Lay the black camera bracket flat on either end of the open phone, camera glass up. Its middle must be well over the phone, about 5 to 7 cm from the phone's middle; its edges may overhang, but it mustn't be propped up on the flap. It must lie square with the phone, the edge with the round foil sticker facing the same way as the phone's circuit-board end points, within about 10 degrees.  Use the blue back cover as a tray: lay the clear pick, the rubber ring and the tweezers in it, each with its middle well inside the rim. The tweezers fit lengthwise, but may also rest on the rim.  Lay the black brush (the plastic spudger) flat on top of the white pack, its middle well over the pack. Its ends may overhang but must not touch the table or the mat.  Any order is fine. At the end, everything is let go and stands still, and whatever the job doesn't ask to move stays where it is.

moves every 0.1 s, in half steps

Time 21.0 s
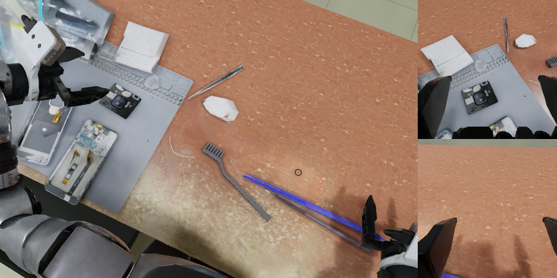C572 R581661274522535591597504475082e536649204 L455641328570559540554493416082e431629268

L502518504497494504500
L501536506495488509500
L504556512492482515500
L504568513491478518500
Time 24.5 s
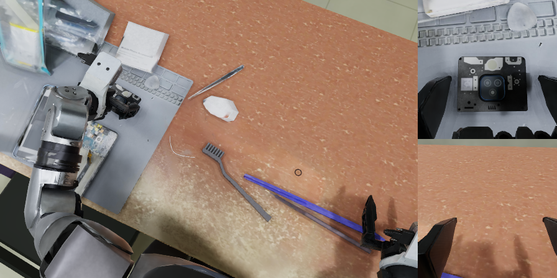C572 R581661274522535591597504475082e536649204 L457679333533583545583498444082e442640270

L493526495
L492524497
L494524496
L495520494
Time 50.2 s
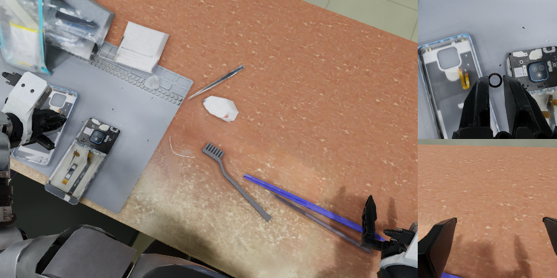C572 R581661274522535591597504475082e536649204 L430669319534582546583497444013e428631255

L449524496496486504500
L458532496496488506500
L460536495496488506500
L464536491494490505500
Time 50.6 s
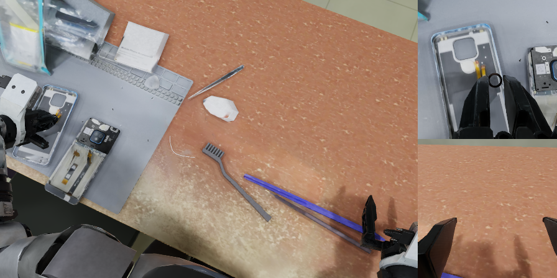C572 R581661274522535591597504475082e536649204 L426673320531581549586498449013e429632257

L472526489494494505500
L479524488494496505500
L482524486494498505500
L482526486494498505500
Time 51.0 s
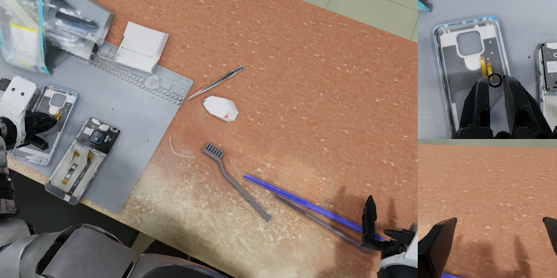C572 R581661274522535591597504475082e536649204 L424676321530582549587497451013e430632258

L482526486494498505500
L483526488496498504500
L484526486496498504500
L486520485494498505500
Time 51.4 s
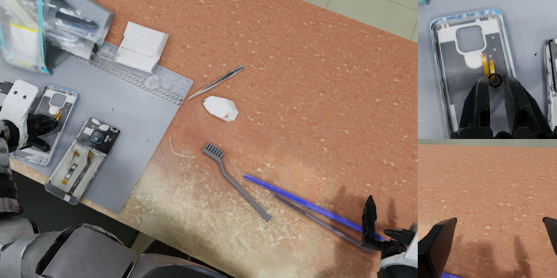C572 R581661274522535591597504475082e536649204 L424679321530582549587497451013e430633258

L486512485494498505500
L487508487494498505500
L487508487496498504500
L487508487496498504500
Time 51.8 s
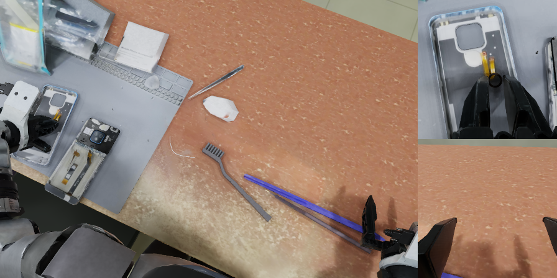C572 R581661274522535591597504475082e536649204 L424679321530582549587497451013e430634258

L487506487496500504500
L489504492
L493502495
L494502496
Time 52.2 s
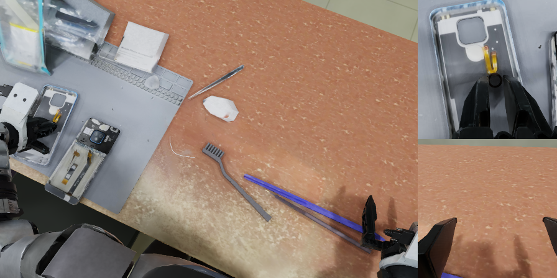C572 R581661274522535591597504475082e536649204 L423680320529583548587498452013e430633258

L496500497
hold
hold
hold
hold
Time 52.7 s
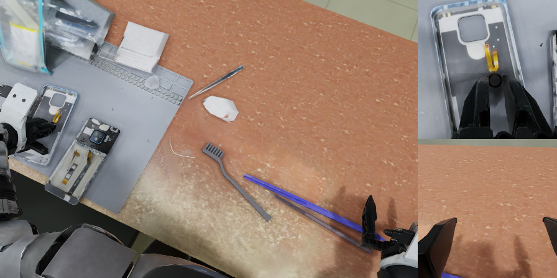C572 R581661274522535591597504475082e536649204 L422680319528583548587498451013e430633258

L500500500500500500514
L500500500500500500507
hold
hold
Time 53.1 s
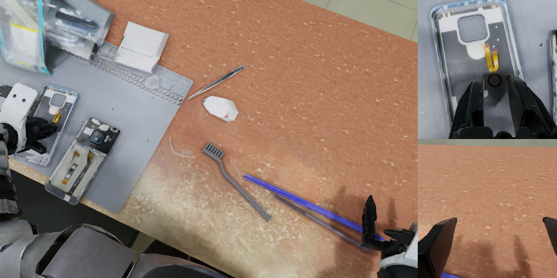C572 R581661274522535591597504475082e536649204 L422680319528583548587498451020e430633258

hold
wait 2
L504482503
L506464504
L523448511
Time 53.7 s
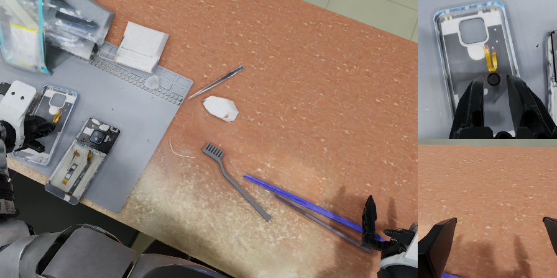C572 R581661274522535591597504475082e536649204 L423676319527584547587499451020e429632258

L539442521
L556452528
L563466529
L571482532499498498527
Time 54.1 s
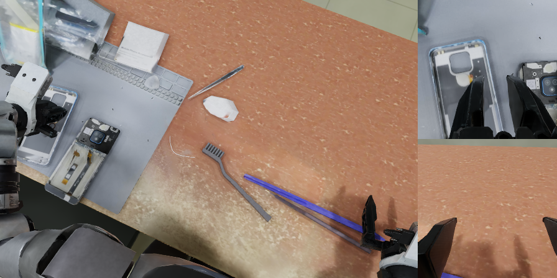C572 R581661274522535591597504475082e536649204 L432669324528583548587499451026e430631261

L572492529500498500527
L572498529498498501515
L572502529
L571506527
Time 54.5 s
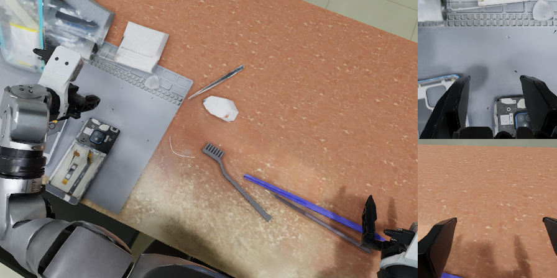C572 R581661274522535591597504475082e536649204 L445667331528583548587499451046e434634268

L571506527
L571506527
L572506529
L572508529
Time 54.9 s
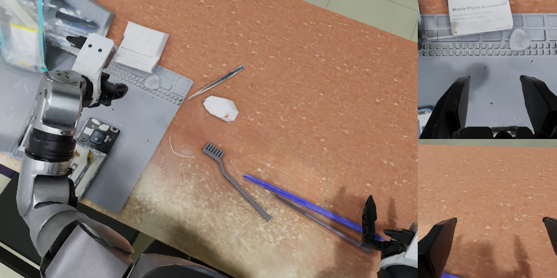C572 R581661274522535591597504475082e536649204 L458667336528583548587499451046e441636275

L567512527
L544510516
L536516514
L535516516
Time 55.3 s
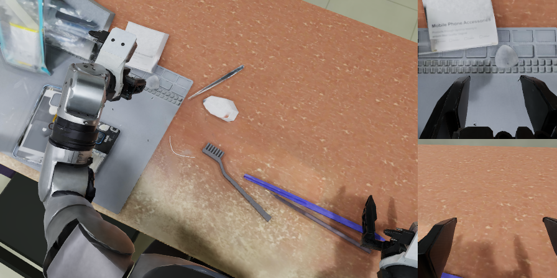C572 R581661274522535591597504475082e536649204 L466670339527584547588498452046e448637280

L540516518
L533512517
L526506512
L519506511
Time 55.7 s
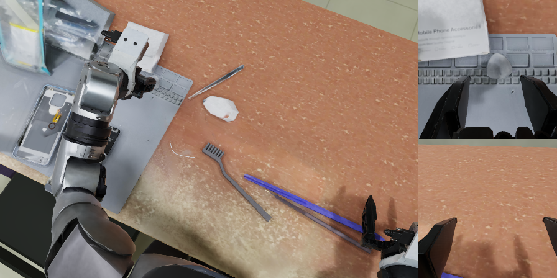C572 R581661274522535591597504475082e536649204 L469673341527585546588499452046e451638281

L518508509
L520510508
L520510508
L518508509
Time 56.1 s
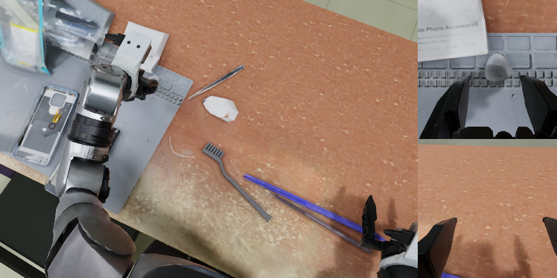C572 R581661274522535591597504475082e536649204 L470676341526585546588499452046e452639281

L518508509
L517502507
L517498507
L515494508
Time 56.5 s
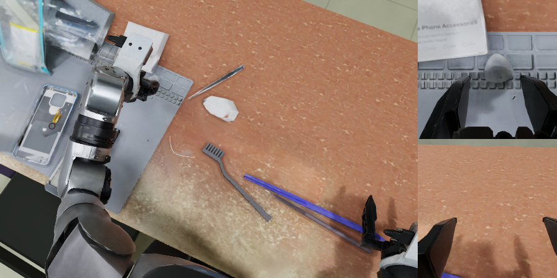C572 R581661274522535591597504475082e536649204 L470677341526585546588499452046e453640281

L515494508
L516494505
L516492505
L512494505
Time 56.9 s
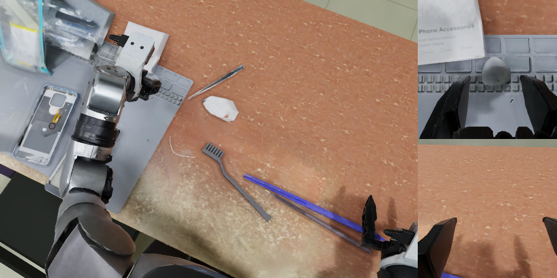C572 R581661274522535591597504475082e536649204 L472677342527584546588499452046e453640281

L508494503
L503498501
hold
hold
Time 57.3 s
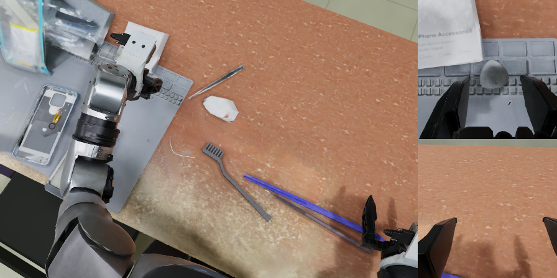C572 R581661274522535591597504475082e536649204 L472676342527584547587499451046e454640281

hold
L499512498
L497522499
L495530498
L495530498
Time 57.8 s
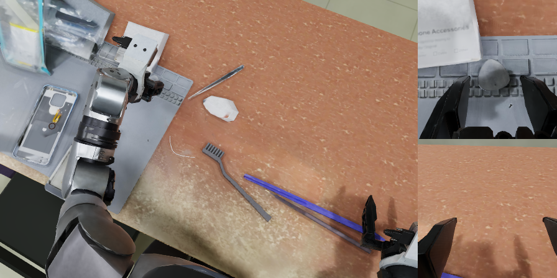C572 R581661274522535591597504475082e536649204 L472679342528584547587499451046e454641280

L495526498
L495522498
L495516498
L494514496
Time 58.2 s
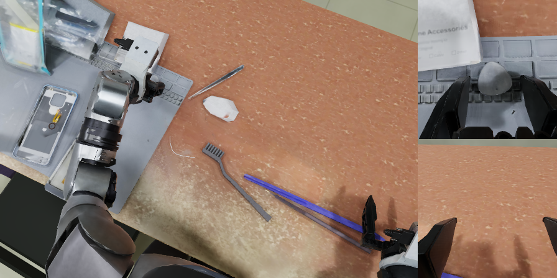C572 R581661274522535591597504475082e536649204 L473681343529583549587499450046e455641280

L494514492496498500478
L493514490496498500478
L491514491495498503488
L493514490494498501494
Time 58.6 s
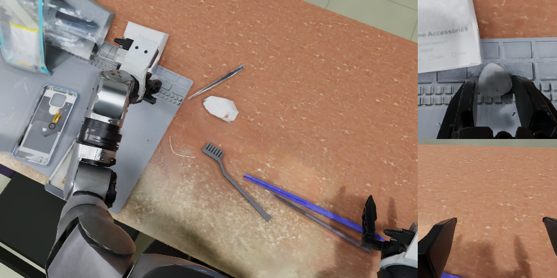C572 R581661274522535591597504475082e536649204 L473681343529582549587499450031e455641280

L492514488494498501494
L493514490494498501494
L492502493495498503504
L494492496495498503500
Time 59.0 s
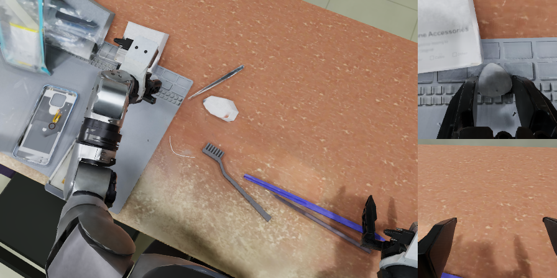C572 R581661274522535591597504475082e536649204 L473681343529583549587499451031e454641280

L494470496
L499452498
L504456504
L508470507
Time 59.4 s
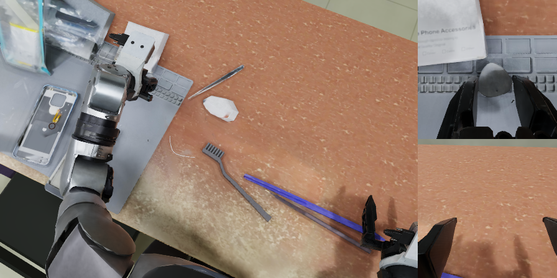C572 R581661274522535591597504475082e536649204 L471677342526585546588499452031e454639282

L505484506
L504486509
L506486508
L506486508
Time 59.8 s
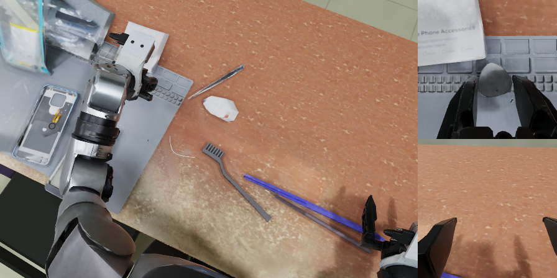C572 R581661274522535591597504475082e536649204 L471676342526585546588499452031e454639282

L505488506
L503494505
L502496504
hold
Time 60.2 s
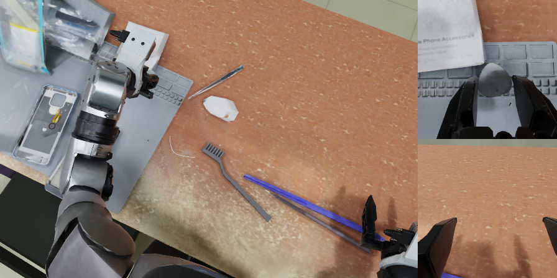C572 R581661274522535591597504475082e536649204 L472675343527584547587499451031e453639282

hold
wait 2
L490486494
L483470488
L463466476
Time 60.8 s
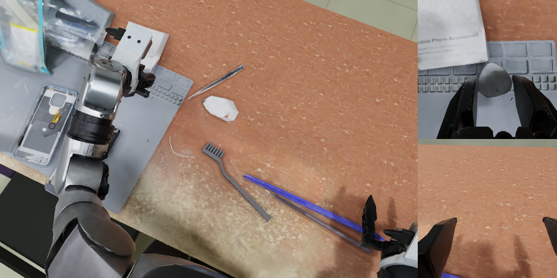C572 R581661274522535591597504475082e536649204 L470672342527584547587500451031e451638281

L447474466
L439482461
L439484461
L437488462
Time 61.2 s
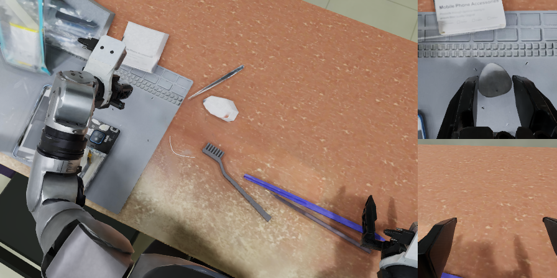C572 R581661274522535591597504475082e536649204 L458670334526585546587499451031e442637275

L433490464
L434488466
L432488466
L432488466
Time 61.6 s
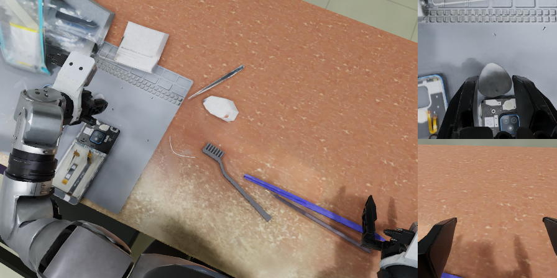C572 R581661274522535591597504475082e536649204 L447670327527585545587498451031e435635266

L430490466
L428488466
L425490466
L424494464
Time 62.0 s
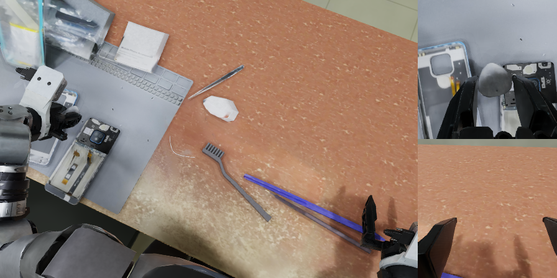C572 R581661274522535591597504475082e536649204 L435669320528584546587499450031e430633258

L423496462
L424502459
L427508460
L446508473
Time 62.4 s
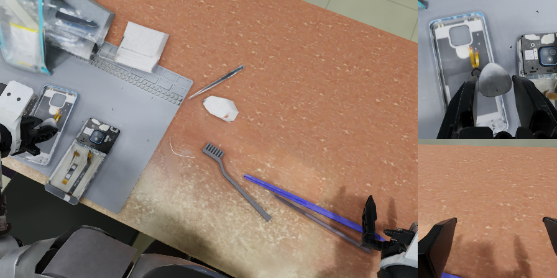C572 R581661274522535591597504475082e536649204 L426669315529583547587498450031e428631252

L455518477
L463528478
L462532477
L466530477
